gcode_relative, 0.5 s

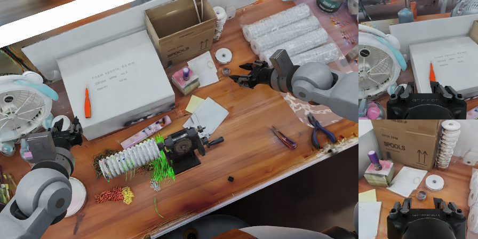R 521 -319 53, 65 26 -71, 38 -93 0, 49. L 516 204 188, 74 -19 -65, -25 -97 0, 35. Camera 118 60 1018, 32 -14 -94, -40 -92 0

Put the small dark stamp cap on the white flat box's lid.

T1 G91 G1 X19.4 Y9.1 Z-19.3 A0.0 B0.0 C0.0 S49.6
T2 G91 G1 X-0.9 Y0.5 Z0.6 A0.0 B0.0 C0.0 S36.3
